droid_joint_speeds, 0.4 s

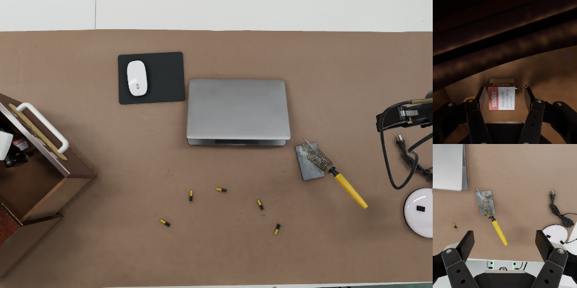R joints -2 1 3 -95 0 93 -1, 553 -385 311, -6 -1 -100, 7 -100 1, 88. L joints 9 11 1 -121 -1 133 76, 555 552 45, 0 0 -100, -89 -46 0, 60. Camera 451 4 866, 12 -2 -99, -2 -100 2

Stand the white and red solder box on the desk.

[0.00, 0.00, 0.00, 0.00, 0.00, 0.00, 0.00, 0.00, 0.00, 0.00, 0.00, 0.00, 0.00, 0.00, 0.00, 0.32]
